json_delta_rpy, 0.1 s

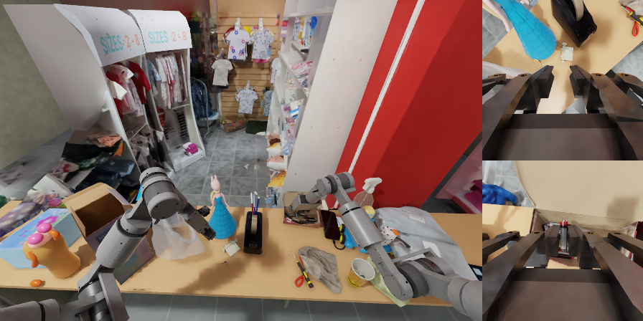R 732 -272 53, 44 1 -90, 4 -100 0, 12. L 522 116 196, 25 -23 -94, -71 -71 -1, 26. Base. Camera 101 1 814, 81 0 -58, 0 -100 0

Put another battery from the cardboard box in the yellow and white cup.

{"right": {"position": {"x": -0.2, "y": -0.5, "z": 21.8}, "grip": 0.07}, "left": {"grip": 0.38}}
